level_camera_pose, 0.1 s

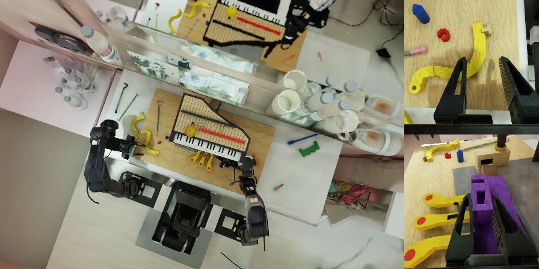R 46 1153 -5, -89 15 43, 44 3 90, 18. L -277 1172 -3, 74 64 -20, -30 5 -95, 33. Camera 1296, 0 100 6, 100 0 0
R512788249411515543544503590018 L431793249574564480470505405033

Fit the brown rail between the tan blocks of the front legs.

R512784249411513543544498590004
